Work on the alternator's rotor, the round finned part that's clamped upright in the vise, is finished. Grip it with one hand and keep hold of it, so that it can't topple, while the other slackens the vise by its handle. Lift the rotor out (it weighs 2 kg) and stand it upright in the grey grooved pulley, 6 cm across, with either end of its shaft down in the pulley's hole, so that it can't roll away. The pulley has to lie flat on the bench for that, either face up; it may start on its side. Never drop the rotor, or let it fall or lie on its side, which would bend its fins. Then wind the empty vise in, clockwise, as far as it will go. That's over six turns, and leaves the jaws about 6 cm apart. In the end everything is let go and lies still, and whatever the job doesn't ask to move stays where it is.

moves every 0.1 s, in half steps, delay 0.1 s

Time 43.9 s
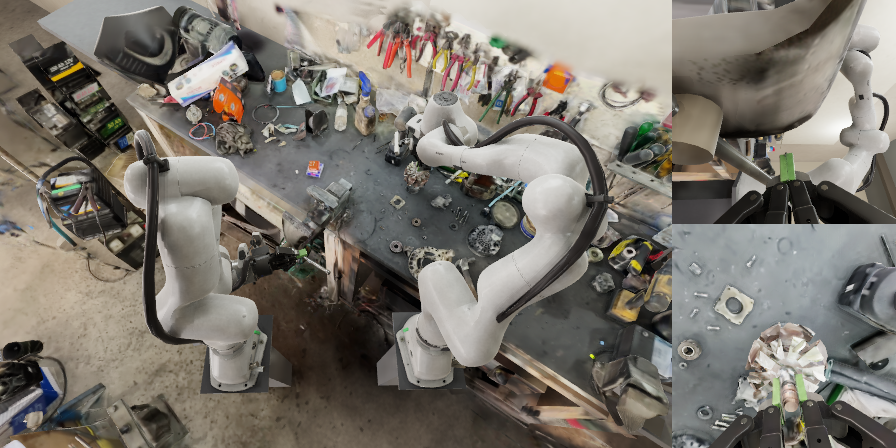C563 R579768448501600502498498600016e621661341 L477773365595496530491402515000e421657356

R502512499
R500508494
R498508494
R501510496
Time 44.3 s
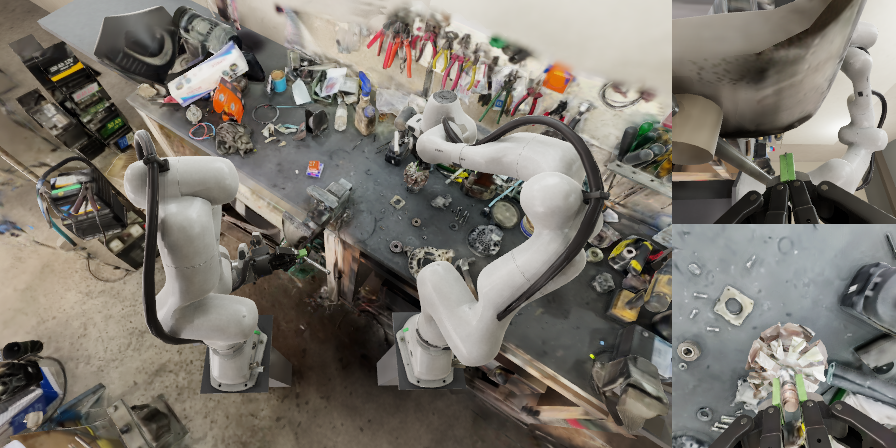C563 R579770448501600502498498600016e621663343 L477773365595496530491402515000e421657356

R501510496
R501510496
R501510496
R499508496
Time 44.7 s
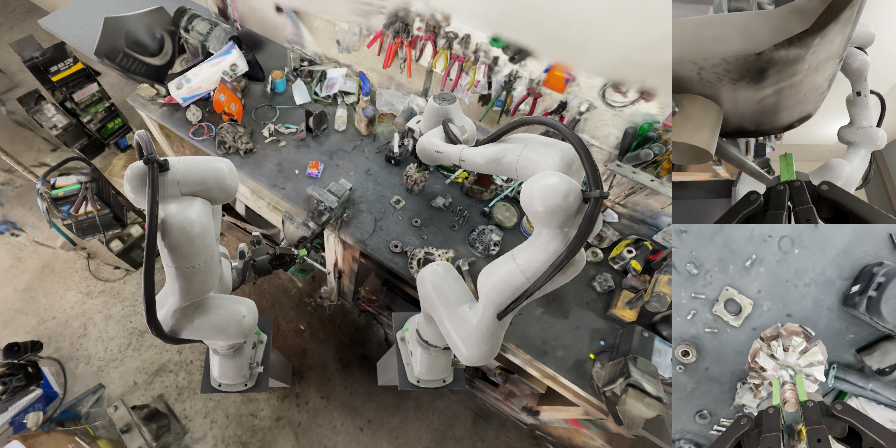C563 R579772448501600502498498600016e621663343 L477773365595496530491402515000e421657356

R499510496
R501510496
R501508496
R501506496
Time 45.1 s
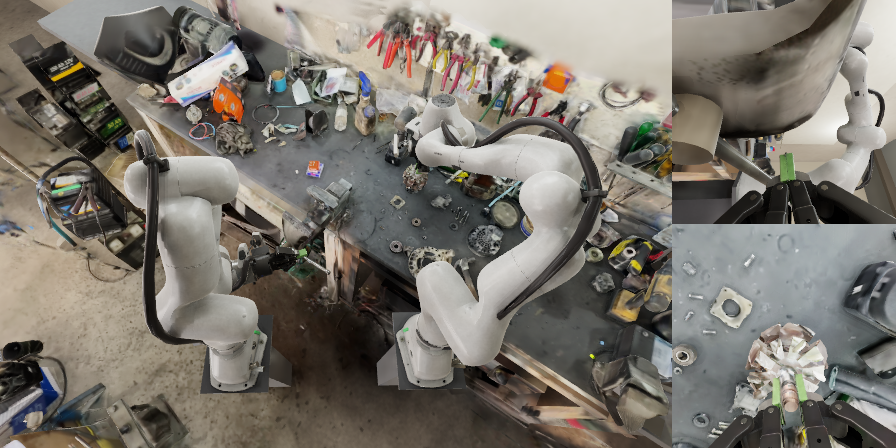C563 R579774448501600502498498600016e621664344 L477773365595496530491402515000e421657356

R501504496
R501502496
R501504496
R501506496
R501508496
R501510496
R500500500
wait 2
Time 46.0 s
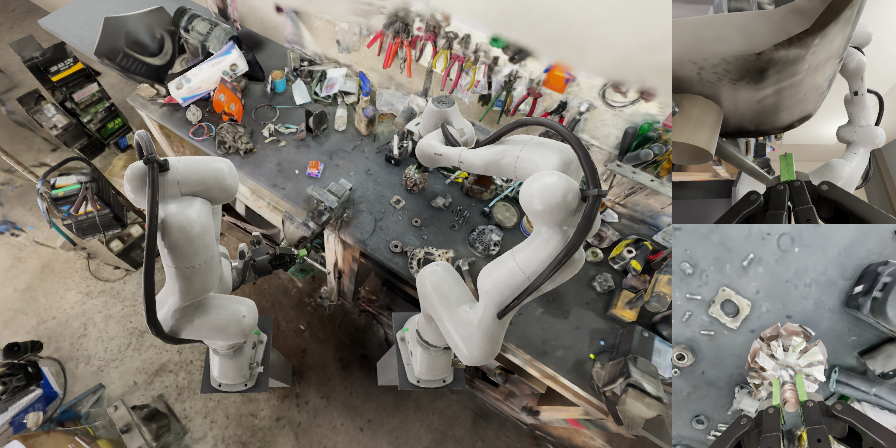C563 R579775449500600502498498600016e622665345 L477773365595496530491402515000e421657356

R501500496
R501500496
R501500496
R501500496
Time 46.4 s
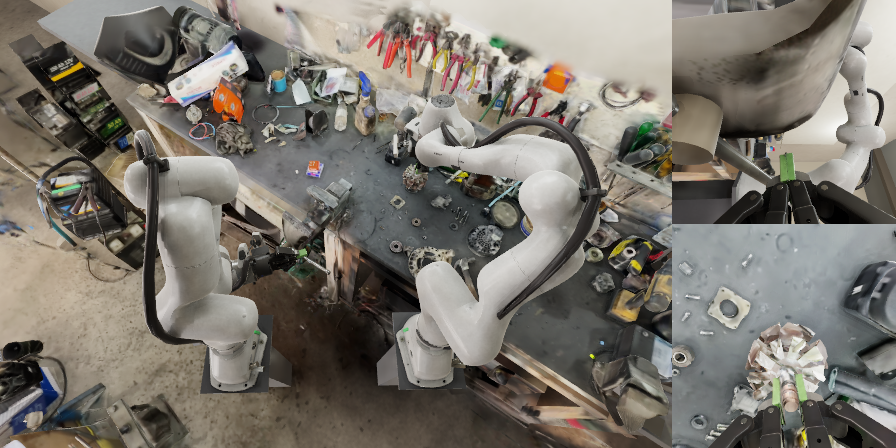C563 R579775449501600501498499600016e622665345 L477773365595496530491402515000e421657356

hold
hold
R501500496500500500537
R501500498501500502537
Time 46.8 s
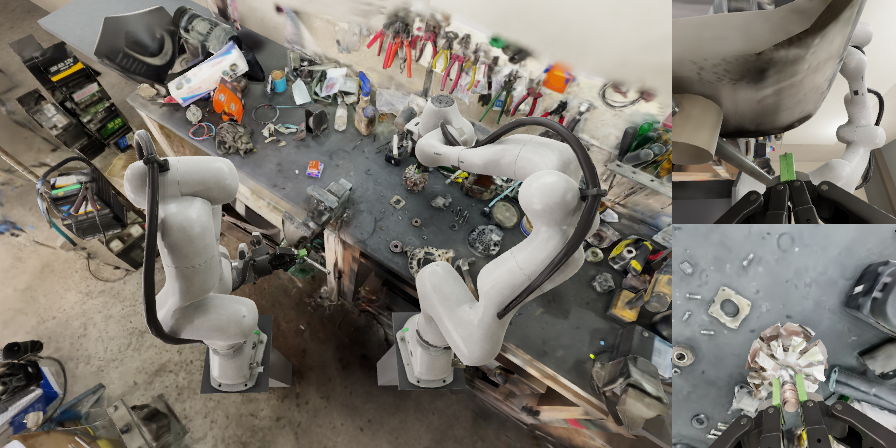C563 R579775448501600501498499600017e621665345 L477773365595496530491402515000e421657356

R499502498501500502536
R500516494498500501527
R498514499500500500519
R499504502502500499510
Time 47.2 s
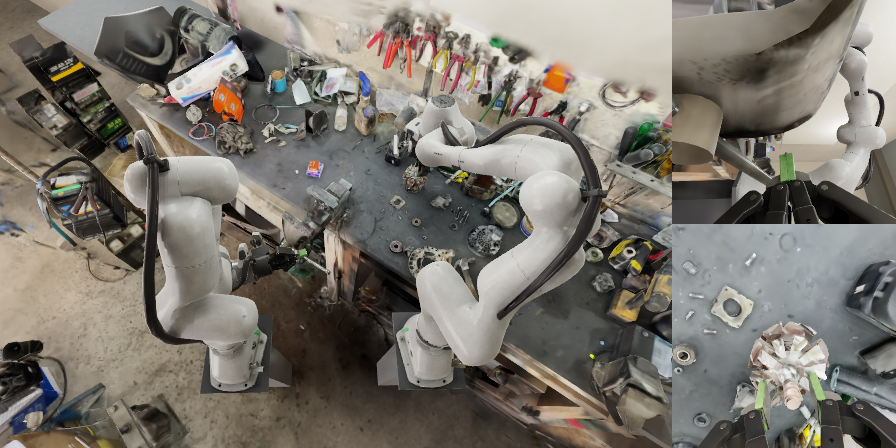C563 R579774448501600502498498600051e621664344 L477773365595496530491402515000e421657356

hold
hold
hold
hold
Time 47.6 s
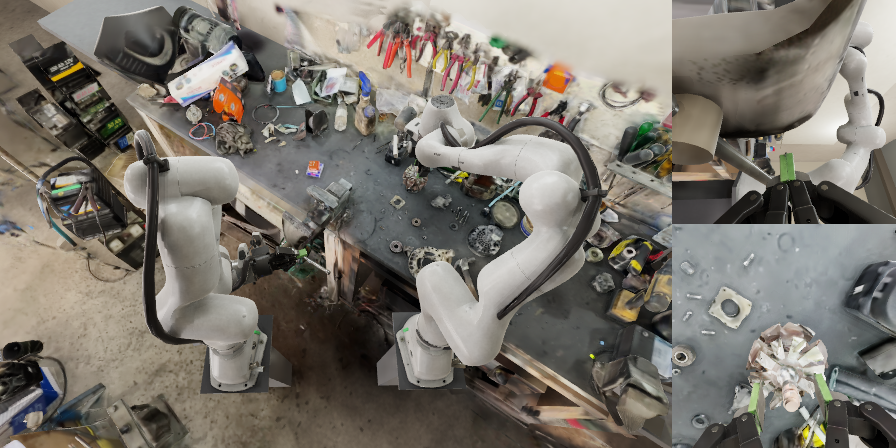C563 R579775448501600502498498600053e621664344 L477773365595496530491402515000e421660359

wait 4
R500498500
R500494500
R500478500 L508528493
R502462499 L519556486
R503454497 L525572484
R503456497 L516580491
R501458498 L506580498
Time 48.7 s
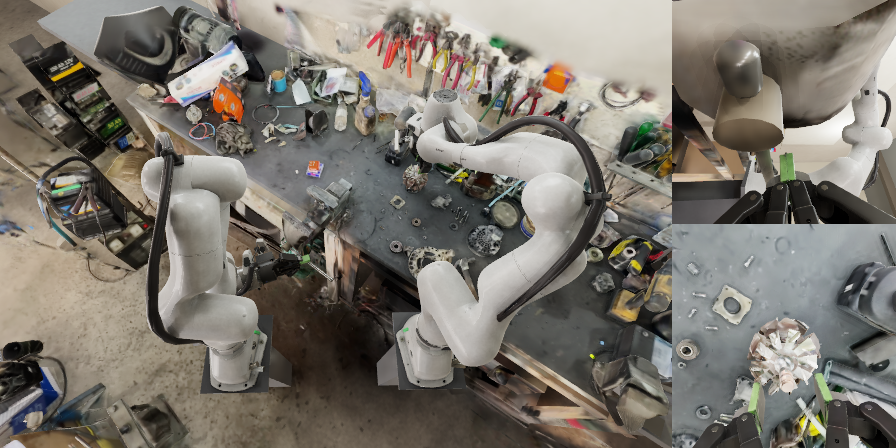C563 R579767448501600503498497600053e621662342 L480784362595494530490402515000e422672367

R503458497 L498582507
R507458496 L488580514
R511460497 L478576525
R512460498 L470570532
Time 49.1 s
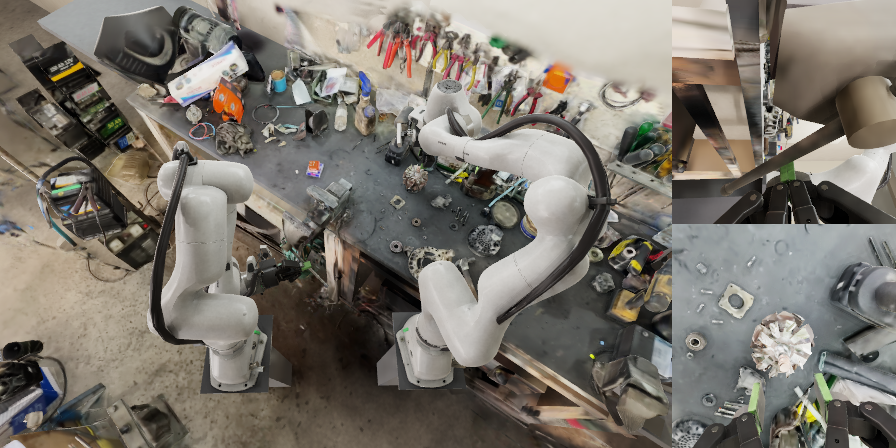C563 R580759449501600503498497600053e621660339 L478798363596495529490402515000e420687375

R516462497 L460560541
R520464496 L454550547
R524466497 L449544553
R524468497 L444532557
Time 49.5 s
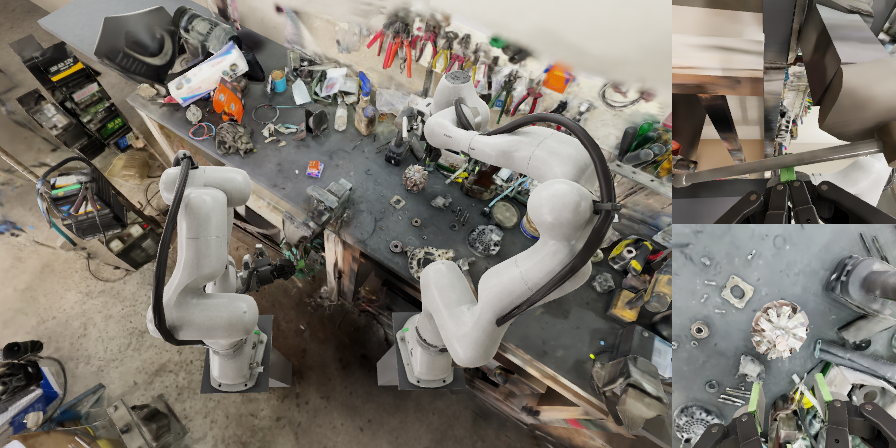C563 R585752449501600503498497600053e621658336 L470807369596495528491402516000e416695378

R526468496 L441520562
R526470496 L440510564
R529470498 L439494567
R527472498 L440480566
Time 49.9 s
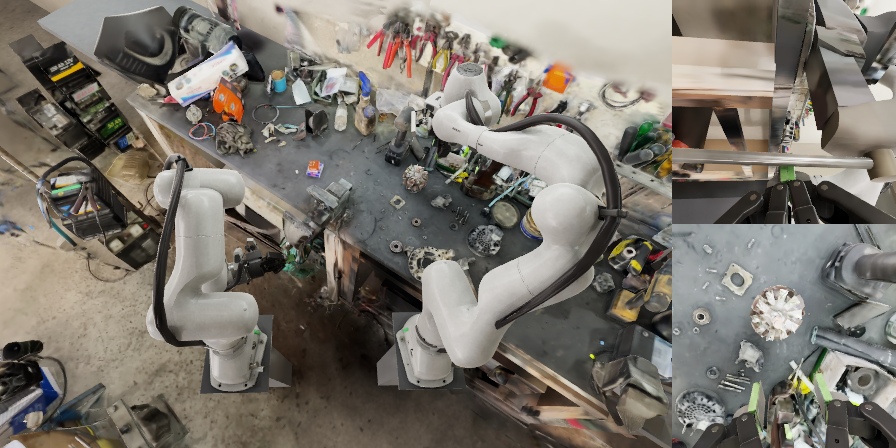C563 R590746449501600503498497600053e622657333 L460810378596496528491402516000e411696377

R527470498 L440468566
R516480497 L446456562
R503492497 L449446559501494498500
R495500497 L459432552501494496500
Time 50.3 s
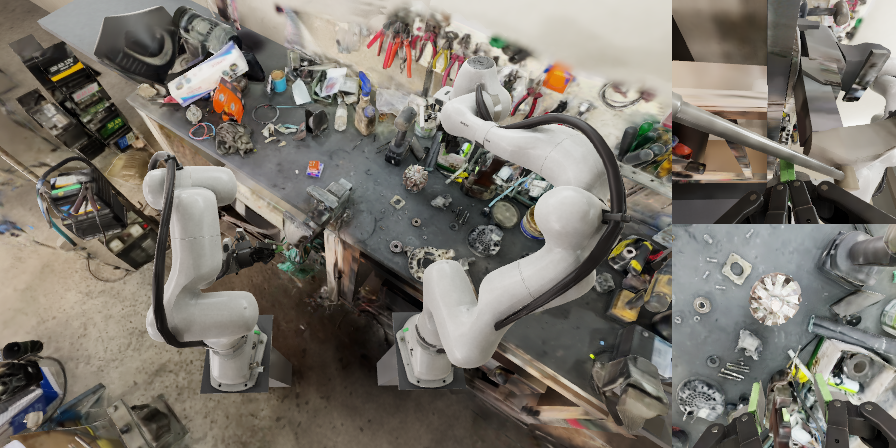C563 R594742449501600502498498600053e622657332 L450804386596497528492402516000e408690375

R497500497 L466424546501496496500
L477416534
L485412525
L497410511
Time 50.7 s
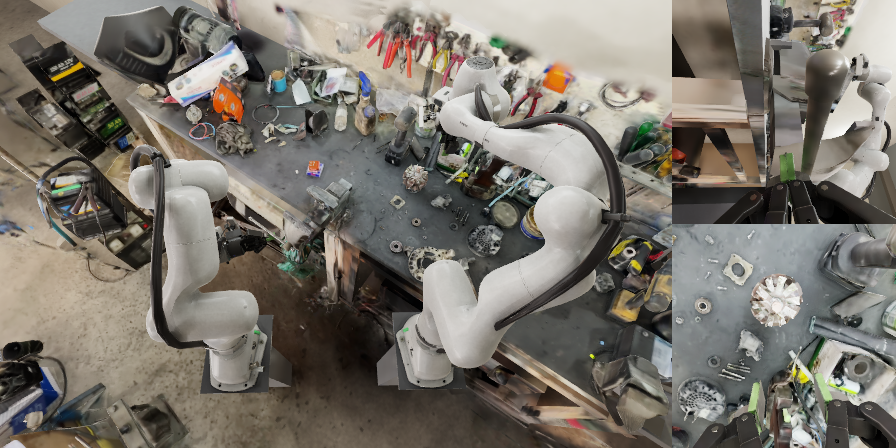C563 R594742448501600502498498600053e622656332 L445792391596497529493402516000e407678370

L506408505
L520408496
L528412489
L539422476
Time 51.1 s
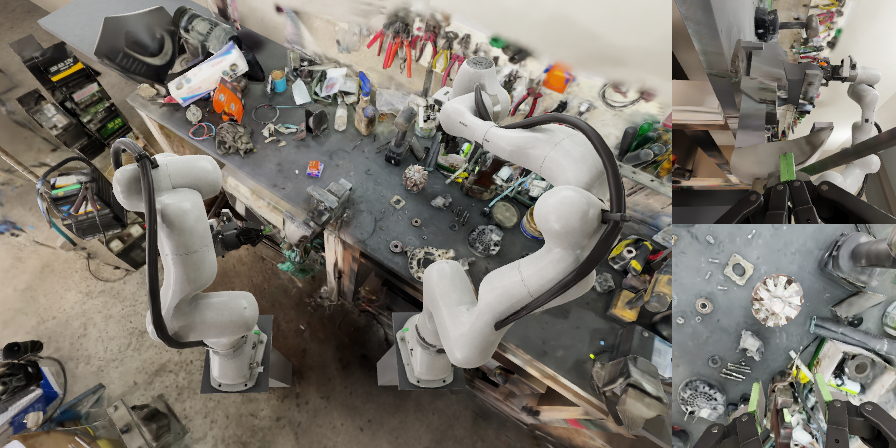C563 R594742448501600502498498600053e622656332 L446777391595497530492402516000e408665361

L545430468
L554444457
L558454449
L559462447
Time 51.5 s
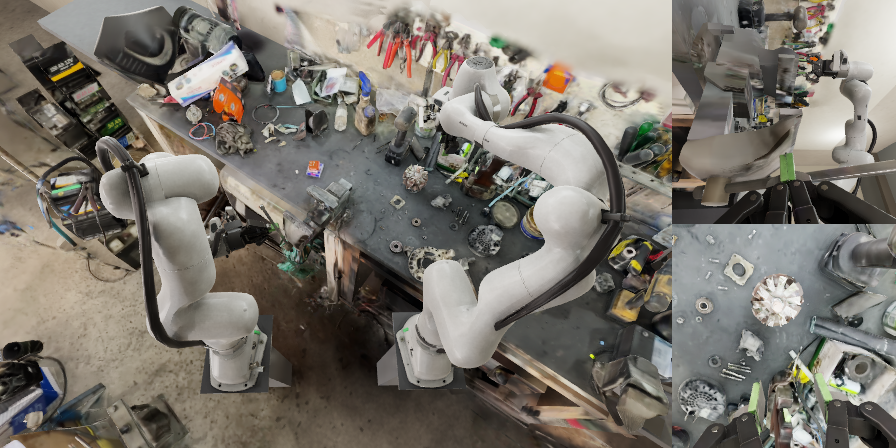C563 R594742448501600502498498600053e622656332 L455767385595496531491402516000e412654351

L562478444
L566494441
L569504438
L566520441
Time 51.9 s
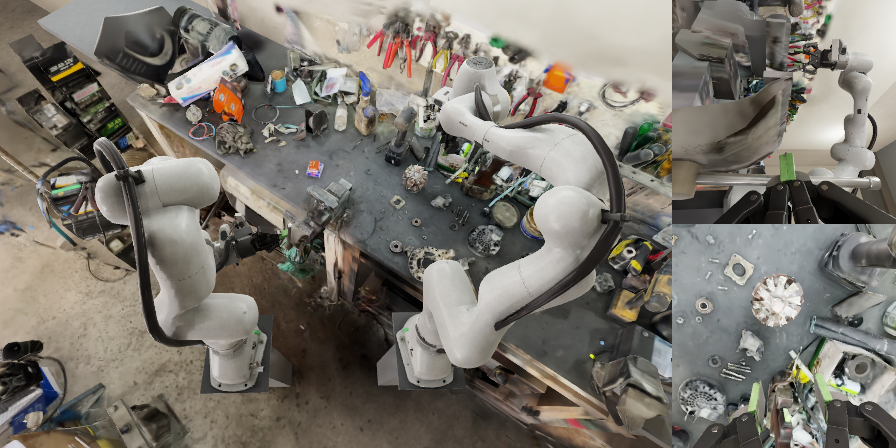C563 R594742448501600502498498600053e622656332 L466764376595495531490402515000e415651348

L560532444
L557544447
L551556455
L543564464
